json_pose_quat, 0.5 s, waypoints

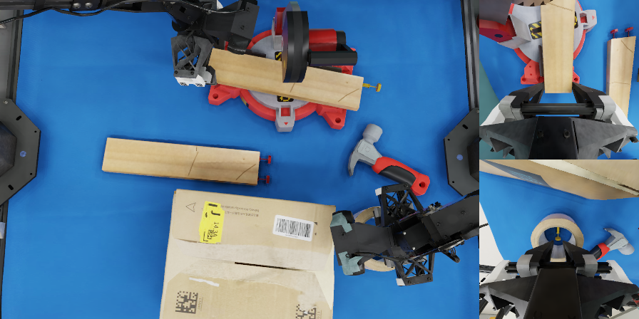R -137 -250 45, 1 -2 -100, 98 18 0, 21. L 170 51 58, -7 -33 -94, -98 19 0, 61. Camera -178 7 784, 23 0 -97, 2 -100 1
{"right": {"position": [-0.137, -0.250, 0.045], "rotation": [0.009, 0.641, 0.767, -0.005], "gripper": 0.021}, "left": {"position": [0.170, 0.051, 0.058], "rotation": [0.135, 0.626, -0.760, 0.109], "gripper": 0.061}}

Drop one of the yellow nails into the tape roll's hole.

{"right": {"position": [-0.137, -0.246, 0.091], "rotation": [-0.001, 0.642, 0.766, -0.003], "gripper": 0.020}, "left": {"gripper": 0.045}}
